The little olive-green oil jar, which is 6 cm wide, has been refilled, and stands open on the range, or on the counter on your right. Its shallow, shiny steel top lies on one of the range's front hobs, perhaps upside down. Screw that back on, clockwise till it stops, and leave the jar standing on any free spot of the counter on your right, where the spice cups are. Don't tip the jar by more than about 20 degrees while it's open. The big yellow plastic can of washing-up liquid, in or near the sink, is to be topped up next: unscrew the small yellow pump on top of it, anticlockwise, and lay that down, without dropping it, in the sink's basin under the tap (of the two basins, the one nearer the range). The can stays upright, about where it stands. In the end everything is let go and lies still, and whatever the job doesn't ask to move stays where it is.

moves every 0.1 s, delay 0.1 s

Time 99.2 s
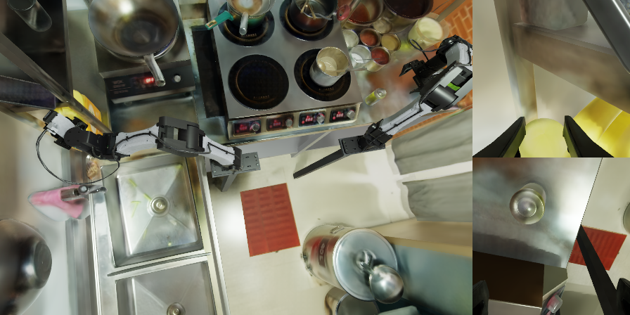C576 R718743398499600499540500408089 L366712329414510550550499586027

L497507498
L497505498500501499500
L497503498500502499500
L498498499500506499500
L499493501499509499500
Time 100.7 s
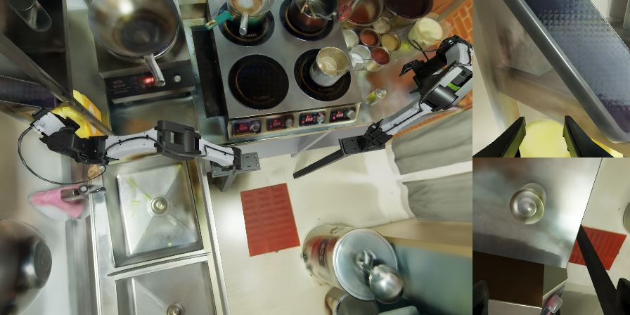C576 R718743398499600499540500408089 L366702331427507568568500573027

L499515496500499495500
L499513496500499496500
L500508498
L500505499
L501503500
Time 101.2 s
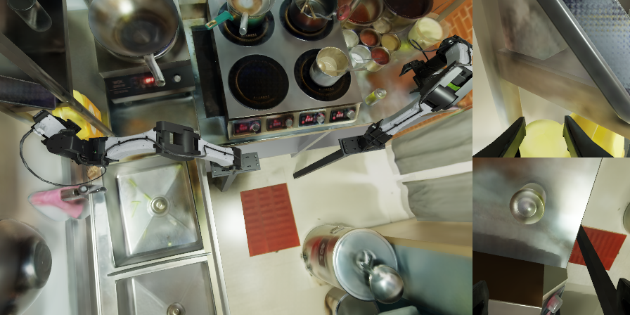C576 R718743398499600499540500408089 L365706330427511567567498574027

L501503500
L500502500
hold
hold
hold
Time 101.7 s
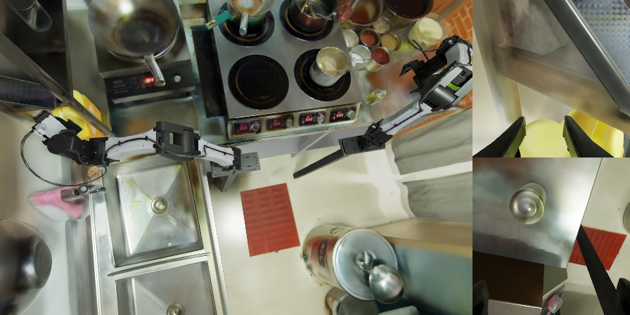C576 R718743398499600499540500408089 L366707330427511567567498574027

L501498500
L501497499
L505494496
L509491494500499500500
L522491487499495500500
L534487482498492499500
L532488481499492498500
L530491479498489498500
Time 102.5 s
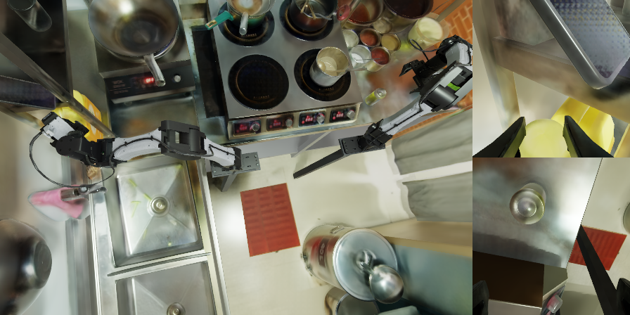C576 R718743398499600499540500408089 L373707327425513565565497576027

L532492480498488499500
L530491484498490499500
L530491485497490498500
L531490483496488498500
L532493485497489497500
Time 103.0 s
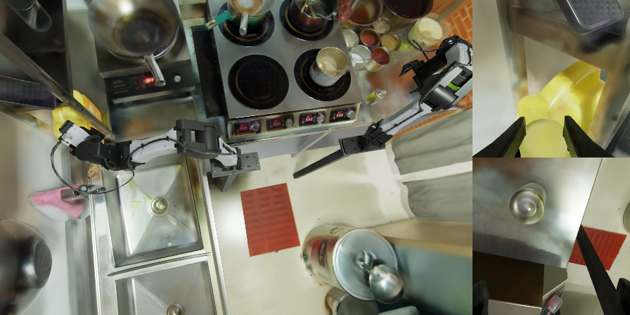C576 R718743398499600499540500408089 L384711321419520555555494583027

L532498485496488494500
L531504485496488492500
L532510486496488490500
L534514485495488489500
L535515484494487488500
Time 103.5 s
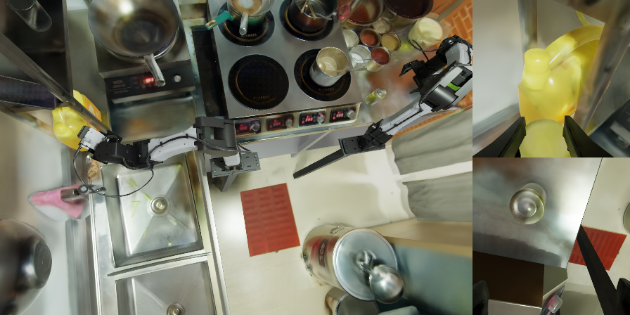C576 R718743398499600499540500408089 L397717316416533543543491590027

L534514485494488489500
L535515485494488488500
L535516485493489488500
L534517486493489488500
L535519486492490487500
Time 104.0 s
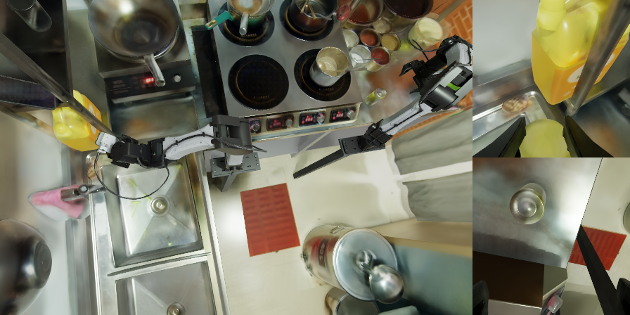C576 R718743398499600499540500408089 L411727311419552527527492596027

L537520486492490486500
L535518487492491487500
L532523488494491486500
L529528489495491486500
L526532489496491485500
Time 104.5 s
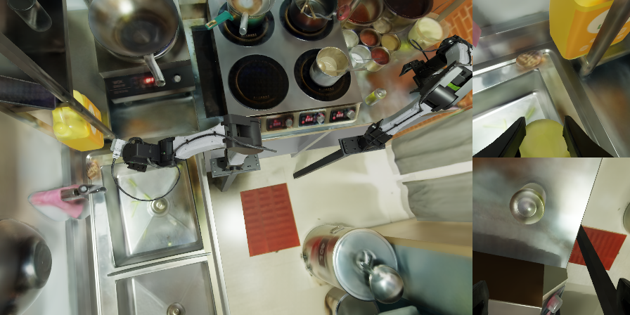C576 R718743398499600499540500408089 L422736306427567516517495598027

L524535490498492485500
L519537491499492485500
L518542491501491484500
L514533494501493487500
L514532494501492488500
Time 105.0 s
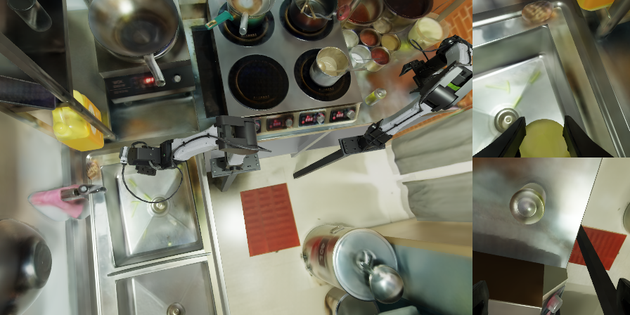C576 R718743398499600499540500408089 L429751303441580508509496600027

L514532492501492488500
L516539491501491486500
L514531492501492488500
L513530491500492488500
L513531491500491488500
